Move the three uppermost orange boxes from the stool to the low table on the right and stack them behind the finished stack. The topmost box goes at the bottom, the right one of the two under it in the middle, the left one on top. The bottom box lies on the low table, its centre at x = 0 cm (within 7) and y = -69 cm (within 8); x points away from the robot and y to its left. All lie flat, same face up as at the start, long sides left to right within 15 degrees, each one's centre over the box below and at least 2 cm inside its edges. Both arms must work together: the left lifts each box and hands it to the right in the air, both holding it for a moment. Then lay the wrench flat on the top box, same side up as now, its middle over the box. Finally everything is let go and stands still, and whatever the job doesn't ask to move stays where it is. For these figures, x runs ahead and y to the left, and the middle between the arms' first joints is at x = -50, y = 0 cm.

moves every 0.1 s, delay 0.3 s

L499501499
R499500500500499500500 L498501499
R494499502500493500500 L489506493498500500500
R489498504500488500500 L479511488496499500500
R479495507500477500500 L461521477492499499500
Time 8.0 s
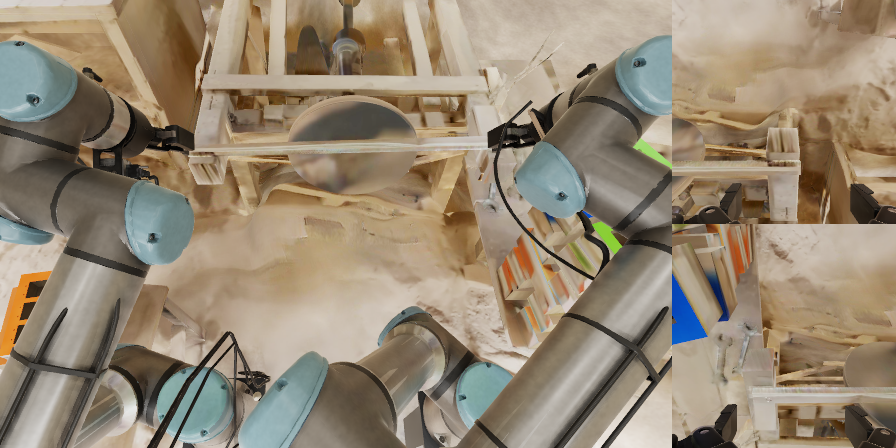C558 R582631371502586551400501501087 L425630369500586551400501498087

R471493510500468500500 L445529467488498499500
R462491513500459500500 L430538458485498499500
R456490514500453500500 L420543451483497498500
R453490515500449500500 L414547447482497498500
R452489516500447500500 L410549445481497498500
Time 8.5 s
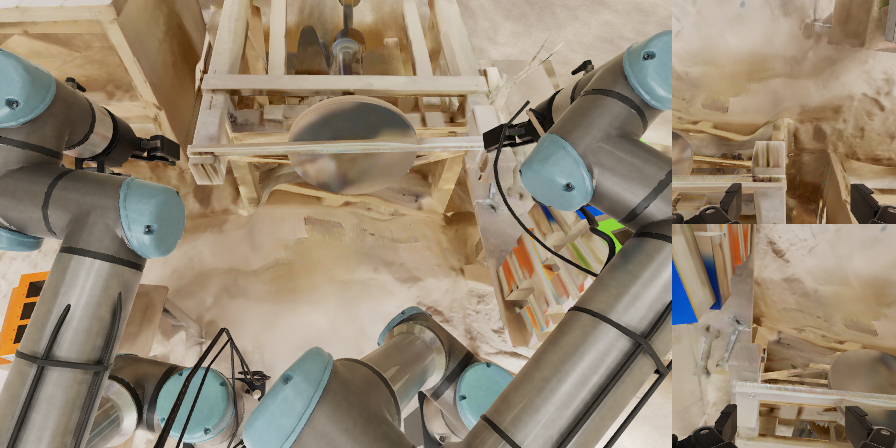C558 R577630373491586550402501480087 L415636364499590544400501496087

R451489516500446500500 L409550443481497498500
R451489516499446500500 L408550442481497498500
R451489515499446500500 L408549442481497498500
R451489515499446500500 L407549442481497498500
R451489515500446500500 L409550443482497498500
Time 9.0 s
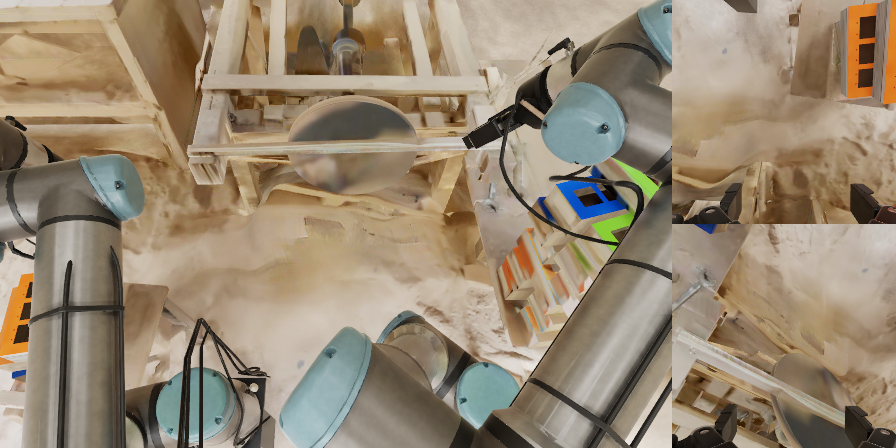C558 R563627378467587538426501433087 L388650349499597526400501493087

R451489515500446501500 L410551444482497498500
R453490514500447501500 L417555448485497498500
R454490514499448501500 L423559452488498498500
R461492512499456500500 L434562459492499499500
R467493510500463500500 L443564465495499499500
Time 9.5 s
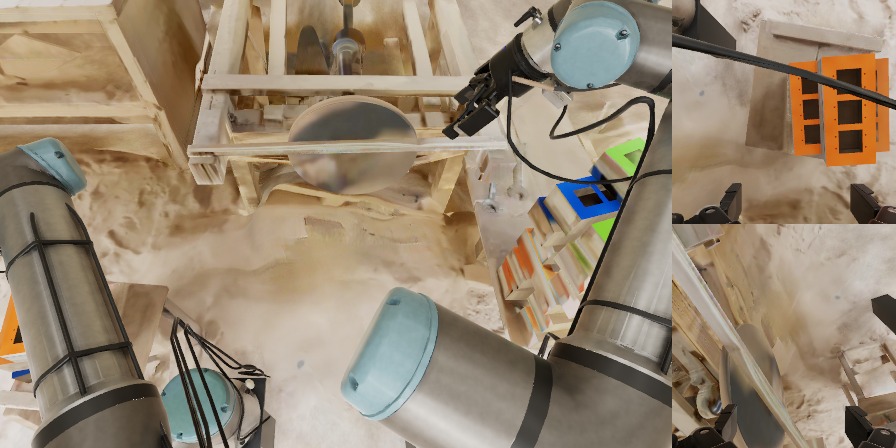C558 R549624383452587513474500404087 L360665333500600507401501490087

R477495507500474500500 L456557472497500500500
R484497504500483500500 L465549478
R491498503500490500500 L477535485
R495499501500495500500 L485524490
R498499501 L491514494
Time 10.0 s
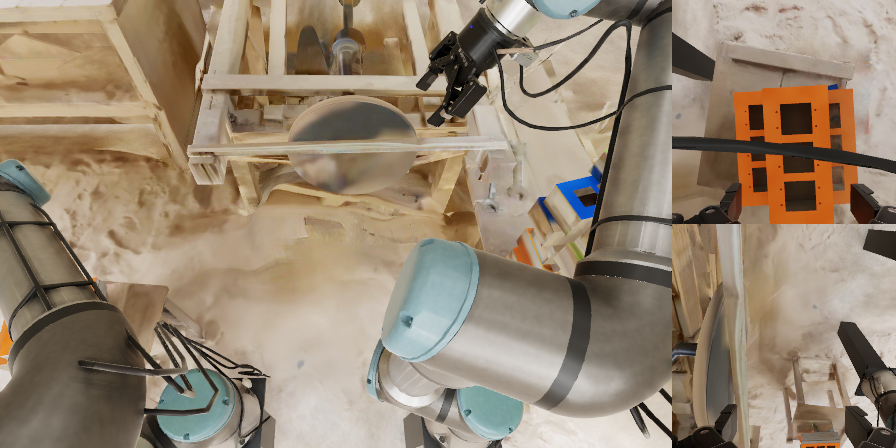C558 R539622386450587493513500401087 L342683322501600500401501489087

L495508497
L497504498
L499502499
hold
hold
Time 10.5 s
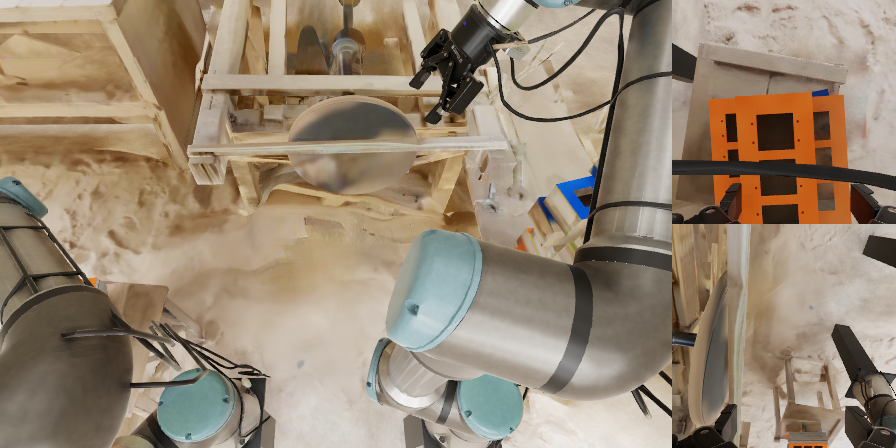C558 R538622387451587491517500402087 L339689320501600500401501489087

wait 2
L500501499
L501502499500499500500
L507508495500497500500
L512514492500495500500
L515524490500495500500
L516531490500494500500
L513537492500496500500
L509541495
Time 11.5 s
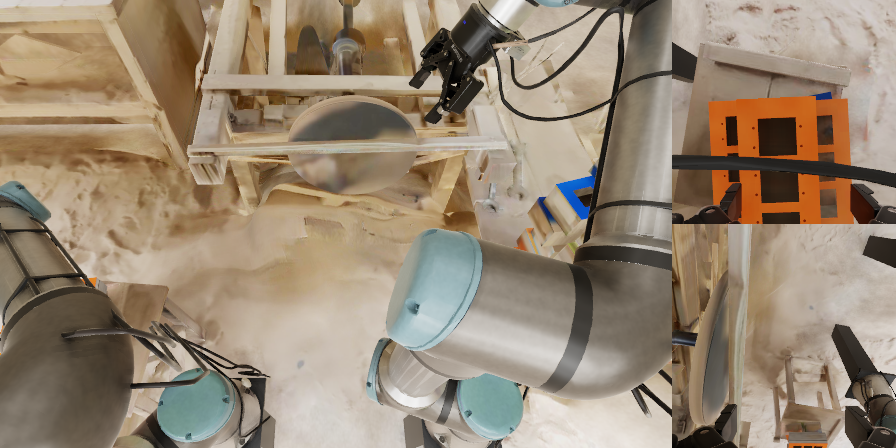C558 R538622387451587491517500402087 L340691319501600500401501487087

L505537497
L503533499
L502524500
L501516500
L501509501
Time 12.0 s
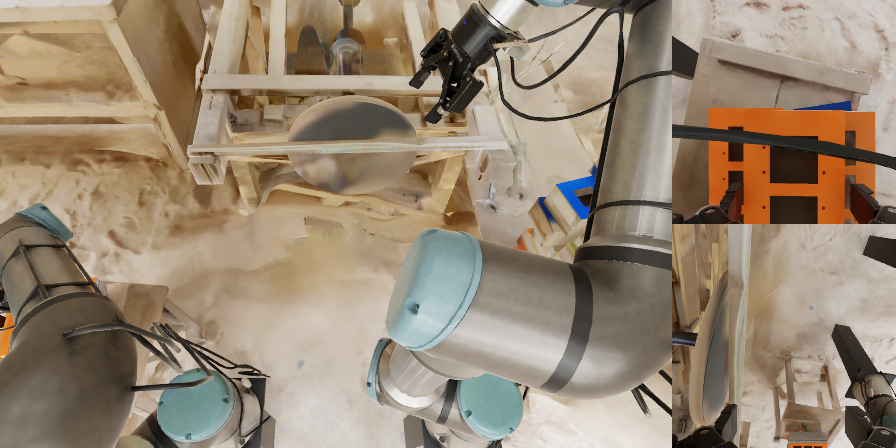C558 R538622387451587491517500402087 L343703316501600500401501483087

L500505501
L500503501
hold
hold
hold
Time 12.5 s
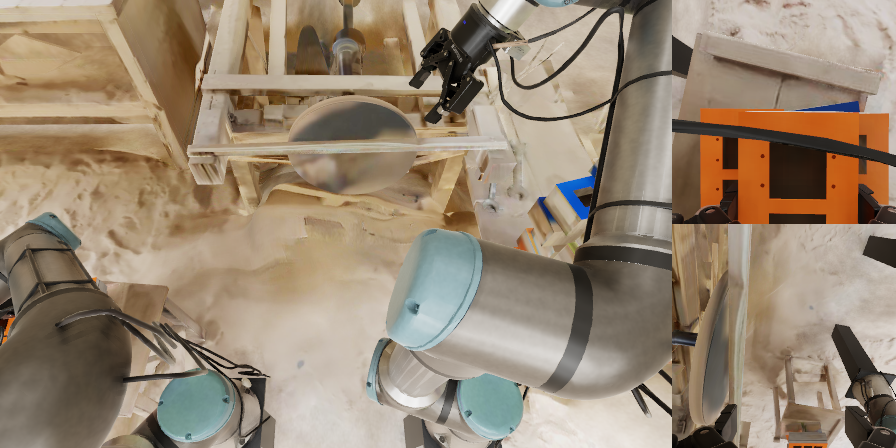C558 R538622387451587491517500402087 L343706316501600500401501483087

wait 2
L500499500500500500472
L500498500500500500472
L500498500500500500472
L500497500
L501495500500500500481
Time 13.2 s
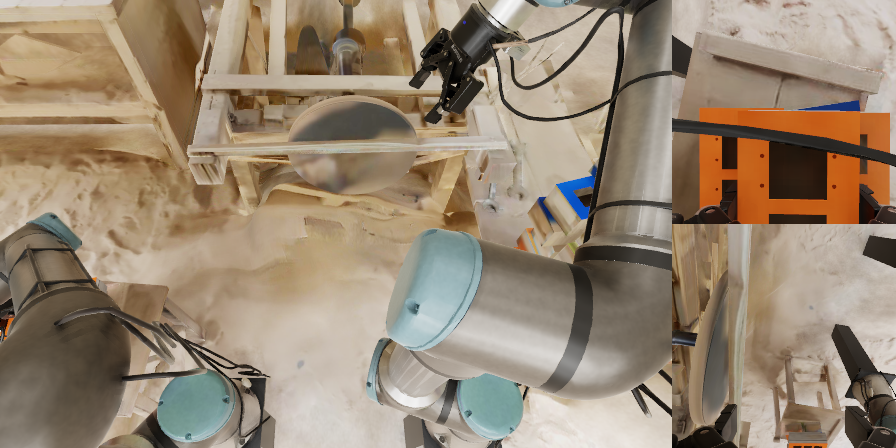C558 R538622387451587491517500402087 L343707316501600500401501483087

L501492499500500500482
L501482500500500500482
L500472500
L503455502
L506441504
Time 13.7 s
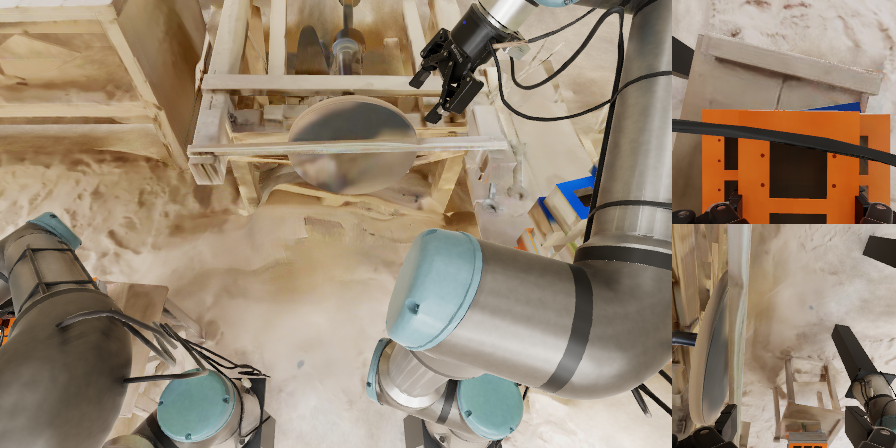C558 R538622387451587491517500402087 L344706316501600499401501483078

L509434506
L511432506
L510446505
L508460504
L505475502
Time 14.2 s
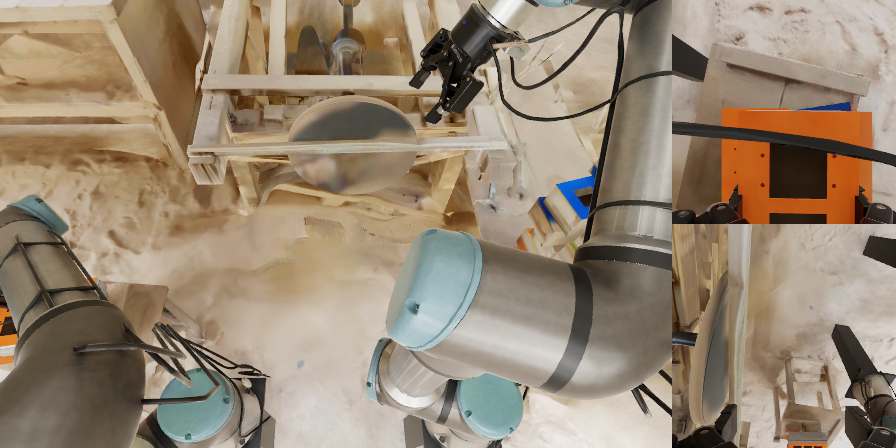C558 R538622387451587491517500402087 L345691317501600499401501483078

L503485501
L501491501
L501495500
L500496500
L500497500
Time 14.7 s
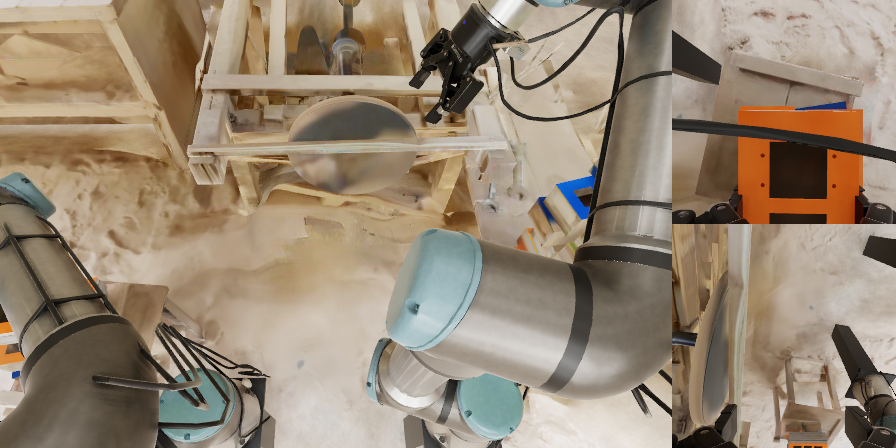C558 R538622387451587491517500402087 L347682318501600499401501483078

L500498500
L500498500
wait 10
L501500501
L502499501
L511493505500505500490
L520488508500509500490
L539476516500518500490
L555466522500525500490
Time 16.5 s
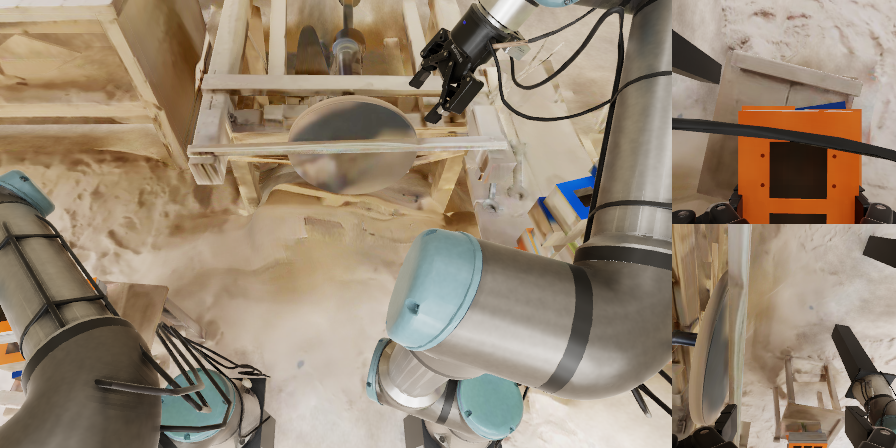C558 R538622387451587491517500402087 L348681318501600499401501483078

L571457528500531500490
L581450532500536500490
L589447534500538500490
L593447536500539500490
L597452537500537500490
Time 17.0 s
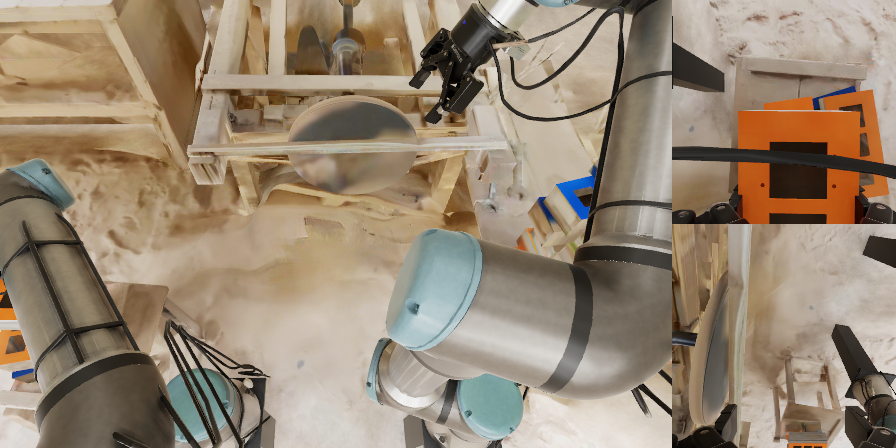C558 R538622387451587491517500402087 L362671324501600499400501506078

L599456538500535500490
L601463539500533500490
L603467539500530500490
L604471540500529500490
L605473541500528500490
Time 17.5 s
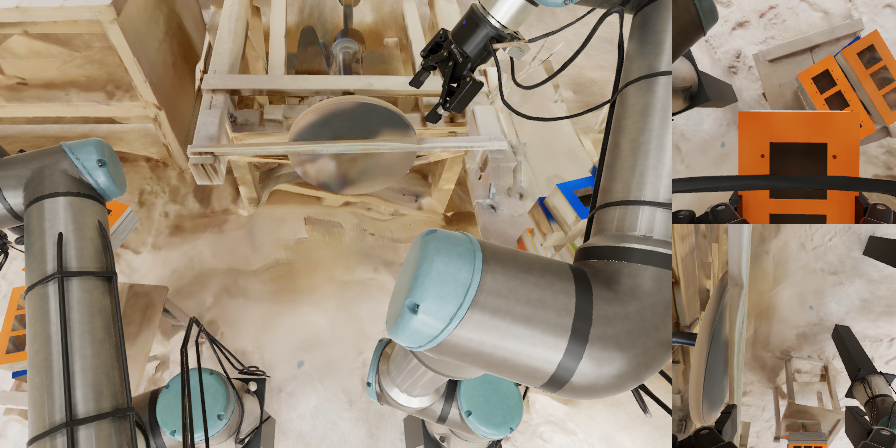C558 R538622387451587491517500402087 L391657336500600499410501543078

L605474541500527500490
L605475541500527500490
L606476542500527500490
L606476542500527500490
L607476542500526500490
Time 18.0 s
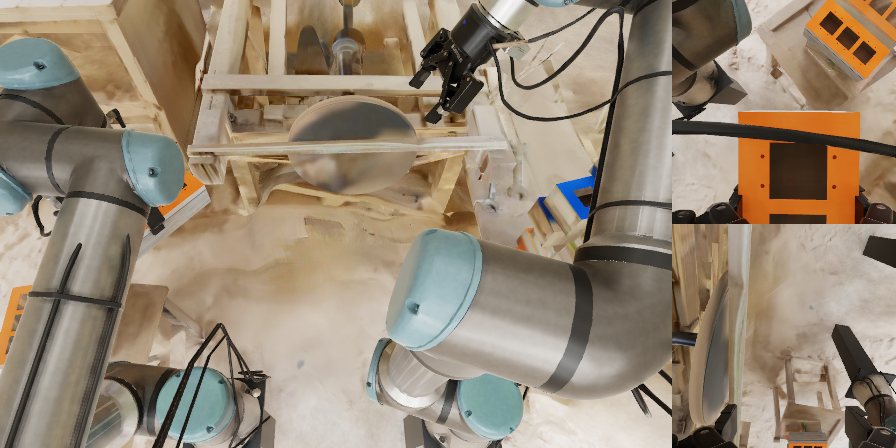C558 R538622387451587491517500402087 L422648348500600499426501568078

L607476542500526500490
L606477542500526500490
L606478541500525500490
L605483540499523499490
L604487539499521498490
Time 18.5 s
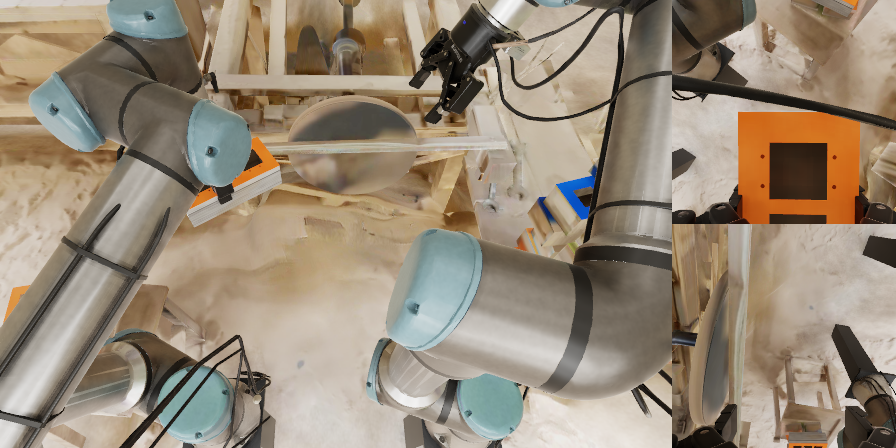C558 R538622387451587491517500402087 L454640361500600499448501585078

L603493538498519497490
L602497537498517496490
L598500535497515495490
L594502533497513495490
L580502528498511496490
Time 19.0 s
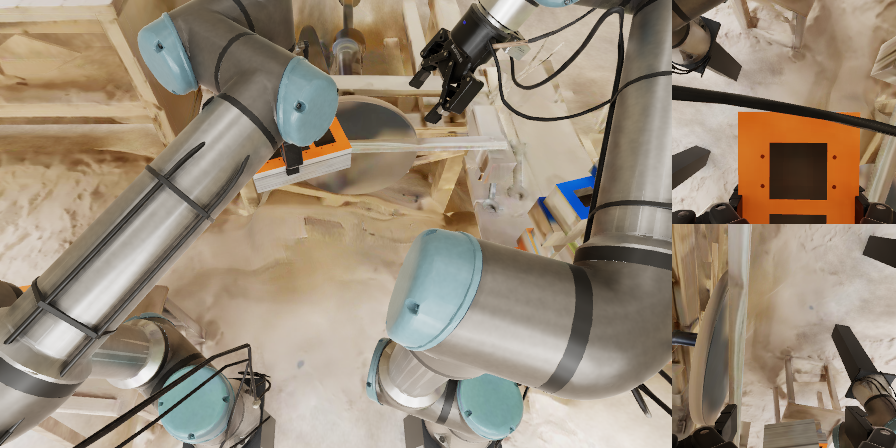C558 R538622387451587491517500402087 L485636372501600498468502595078

L567503523498509496490
L547502516499506497490
L531502510499504498490
L518502506
L510501503
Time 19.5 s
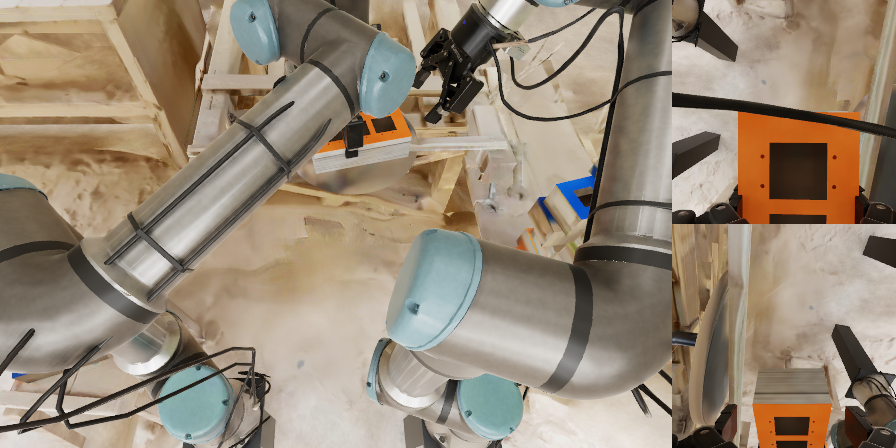C558 R538622387451587491517500402087 L508636380505600495479506598078

L505501502
L503501501
L502501501
hold
hold
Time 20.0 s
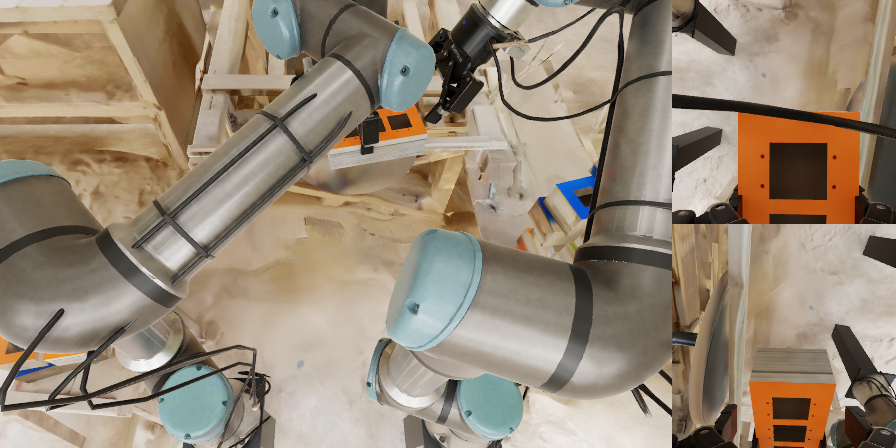C558 R538622387451587491517500402087 L514636382506600495481506598078

R499502500
R498503499500500499500
R492511497499500497500
R486519496498500495500
R481530494498500495500
R478537493498500495500
R480537494499500496500
R482535495
R487526496
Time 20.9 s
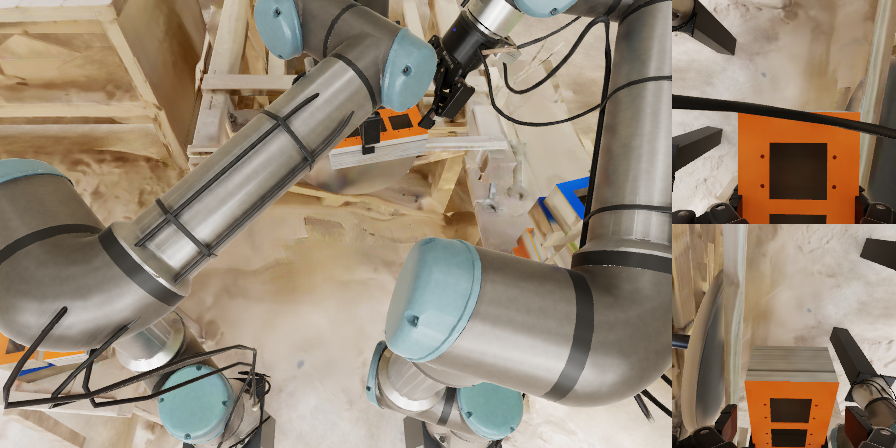C558 R534627386454588490517498402087 L514637382506600495482507598078

R491518497
R495511498
R497506499
R499503499
hold
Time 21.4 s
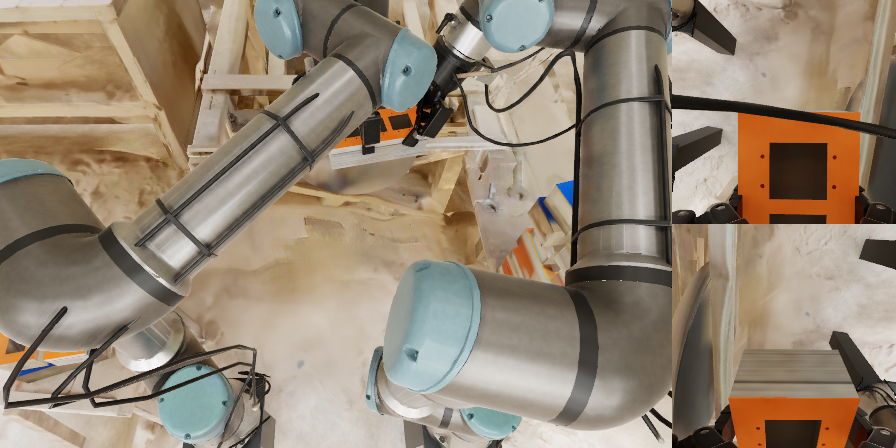C558 R530635385456589489517497402087 L514637382506600495482507598078

hold
hold
R500500500500500500472
R500500500500500500472
R500499500500500500472
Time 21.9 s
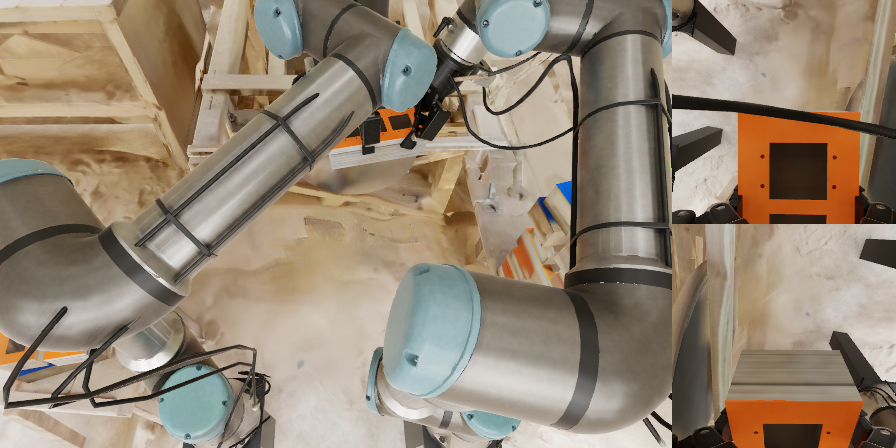C558 R530635385456589489517497402087 L514637382506600495482507598078

R500498500
R500498500500500500480
R500498500500500500482
R500499500500500500482
R500499500500500500482
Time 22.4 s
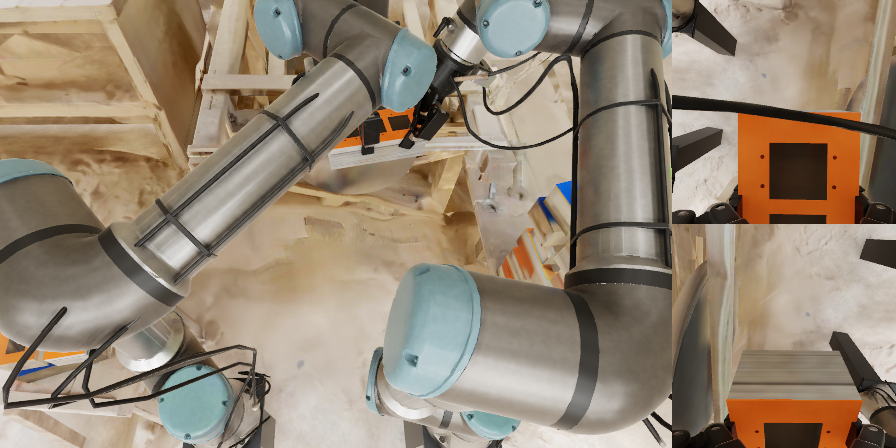C558 R530635385456589489517497402078 L514637382506600494482507598078

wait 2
R499499500 L500500500500500500514
R499498500 L500499500500500500510
L500499500500500500510
L500499500500500500510
L500497500500500500508
L500495500
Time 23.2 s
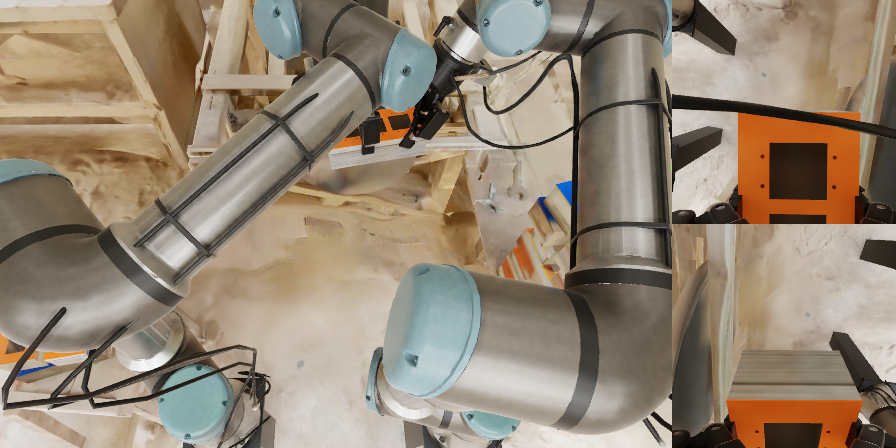C558 R530635385456589490517497402078 L514636382506600495482507598078

R500500501 L498486499
L497479498
R506501502 L485474495500497501500
R512501502 L474471492500494502500
R527501505 L451476486500488503500
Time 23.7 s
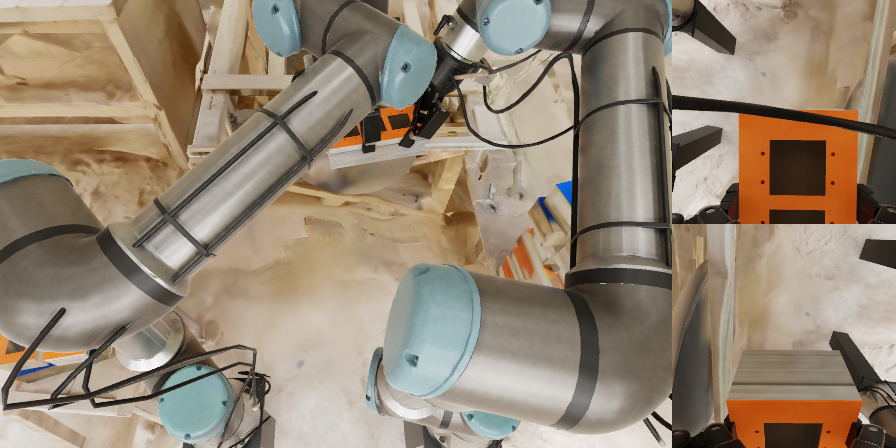C558 R529635385456589490517497402078 L514634382507600495482506598087

R541501508 L432481481501484503500
R561499511501502499490 L414490476501480504500
R576497514501503499490 L402497472501477504500
R591494516502504498490 L395502469501475505500
R601491517502505498490 L392506467501474505500
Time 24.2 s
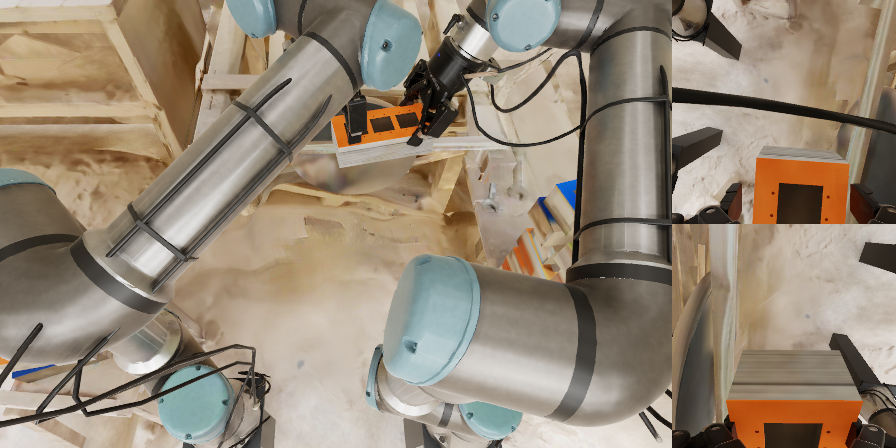C558 R536635386456589490517497402078 L502627379505600496472505596087

R608492518502506497490 L392513465501472505500
R612493519502507497490 L393519463501471504500
R613498521502508496490 L397528460501470503500
R613503523501509496490 L400536457500468502500
R613509525501510495490 L403543456500467501500
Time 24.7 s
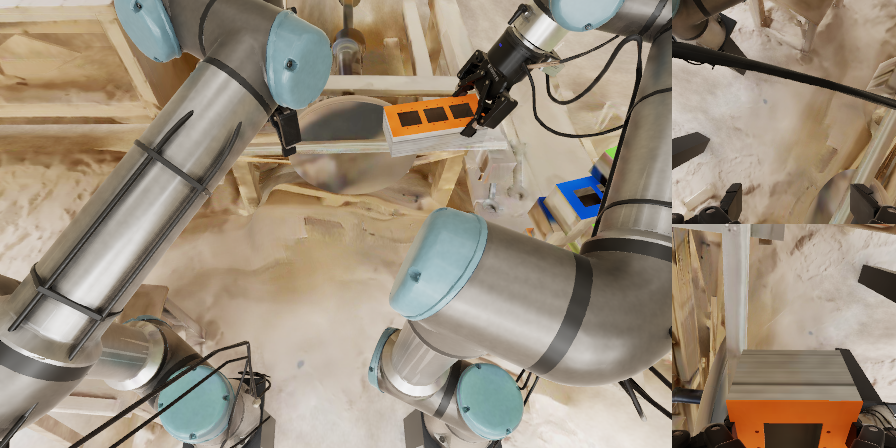C558 R565633391457590494512499401078 L470628370501600498447502585087

R613514527501511495490 L405549454500466501500
R613518528501511495490 L407552453500466500500
R613520528500511495490 L408554452500466500500
R611524523500510497490 L408554452500466500500
R610527518500509498490 L409554452500466500500
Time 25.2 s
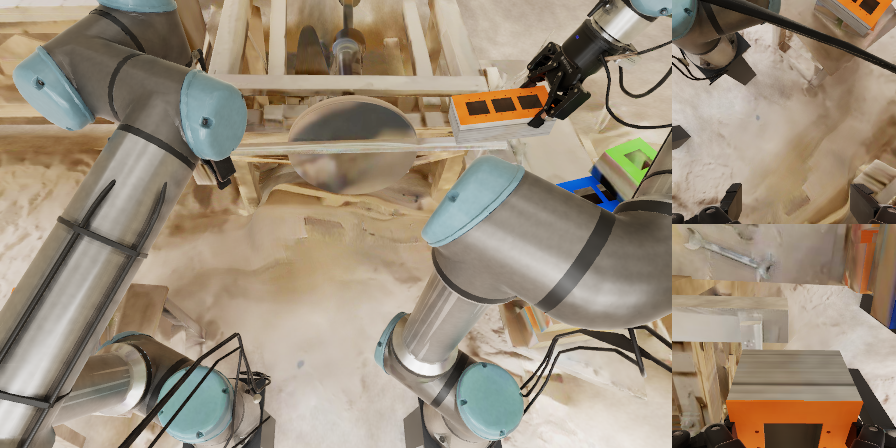C558 R598635398461592499502500400078 L440639358500600499422501563087

R609534508500508501490 L409554452500466500500
R607539500501507504490 L409554451499466500500
R606544492501506507490 L409554451499466500500
R605547487501505509490 L408554451499465500500
R602550484501505510490 L410555451500466500500
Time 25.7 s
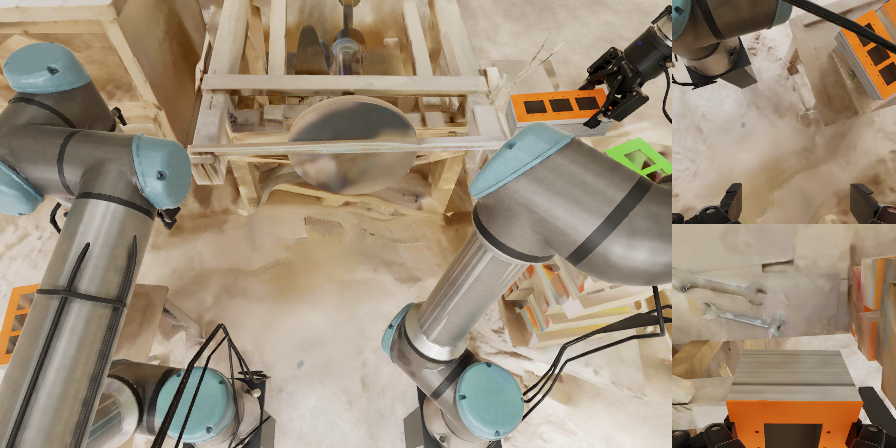C558 R628641404463593502493500400078 L415654346501600500406501535087

R600552482501504510490 L411556452500467500500
R590558481501504509490 L416560455500472500500
R581563480501503509490 L422563458500477500500
R563573480501502507490 L430568462499484500500
R548581480501502505490 L437572466499489500500
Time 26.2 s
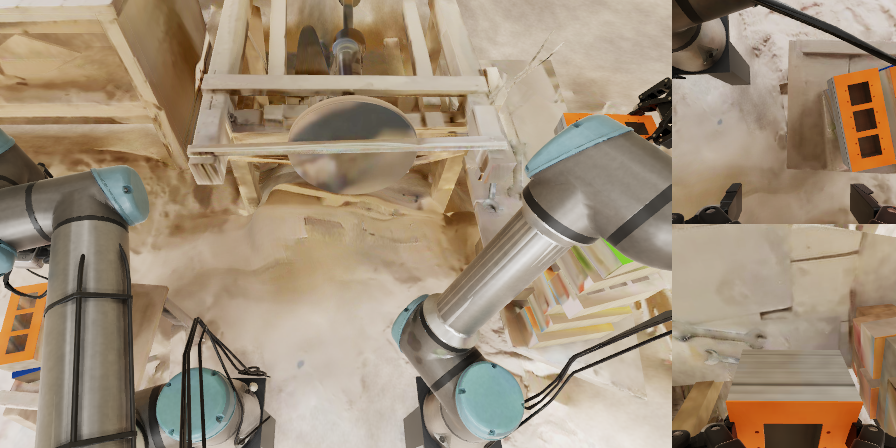C558 R662657399454589506487500401078 L385671332501600500400501497087

R534588480 L445573470499494500500
R523594480 L450572473499496500500
R516596482 L460562478
R511597483 L468552482
R507591487 L478537487
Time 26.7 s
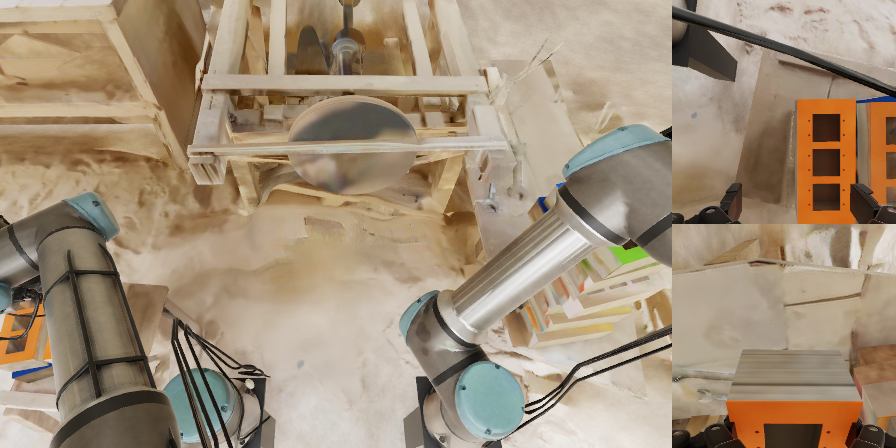C558 R678680394449586508485500401078 L364691322500600500401500483087

R504586490 L486525491
R502571493 L492515494
R501558495 L496509496
R500540497 L499505497
R500526498 L500503498
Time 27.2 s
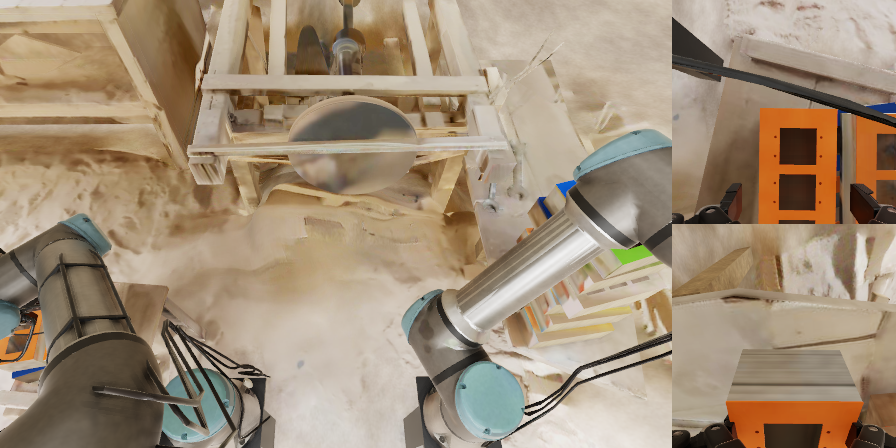C558 R681707390449586508485500401078 L356704318500600499402500482087

R500515498 L500502498
R500509498
R500505498
R499503498
R499502499
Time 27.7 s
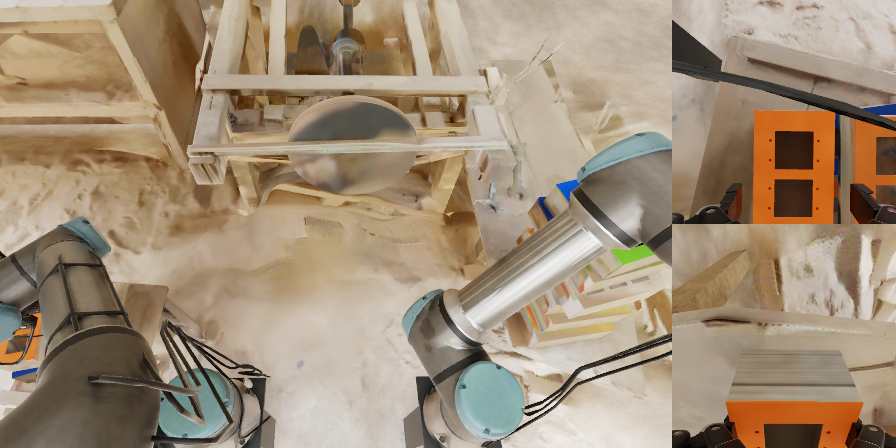C558 R681717389449586508485500401078 L356705318500600499402500482087

R499502499
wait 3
R500502499 L501502500
R500502499 L500504501
R500508499 L500514501501501500500
R500513499500500499490 L499524502
R500518499 L500534502
R500520499 L500542502
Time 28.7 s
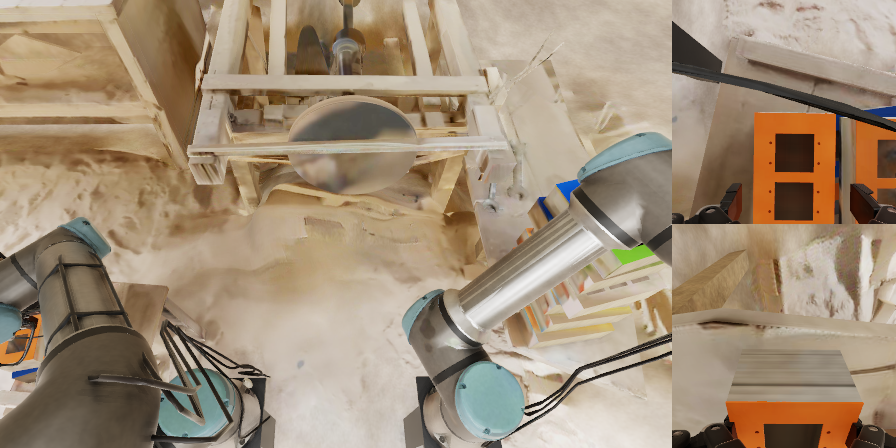C558 R681718389449586508485500401078 L356706317501600499402500482087

R500518499 L500540501
R500515500 L500536501
R500511500 L500526501
R501507500 L500517501
R500504500 L500510501
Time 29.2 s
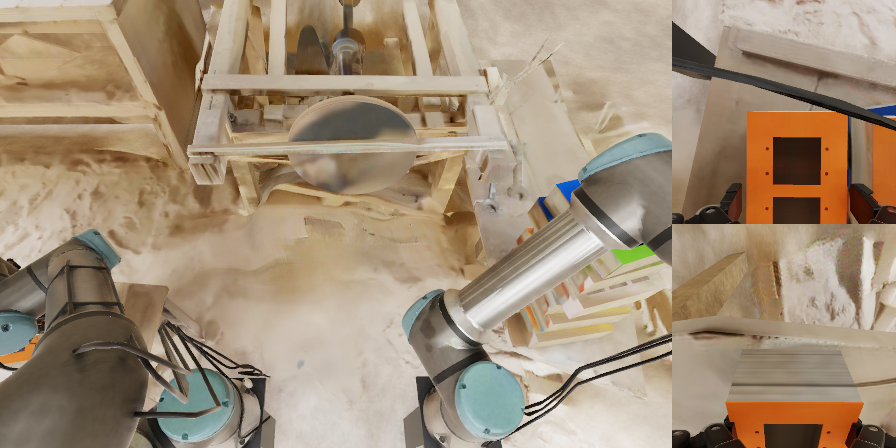C558 R681723389450586508485500401078 L356716318501600499402501483087

R500504500 L500505501
R500504500 L500503501
R500504500
R500503500
R500503500
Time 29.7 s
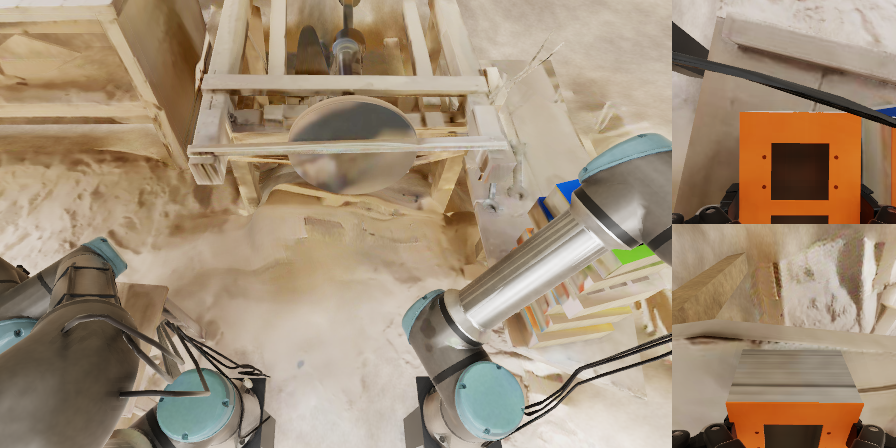C558 R681724389450586508485501401078 L356721318501600499402501483087

R500503500
R500503500
R500503500
R500503500
R500503500
R500503500
R500503500
R500503500500499500514 L500499500500500500473
R500502500500499500510 L500498500500500500473
R500501500500499500510 L500498499500500500473
R500501500500500500510 L500497499
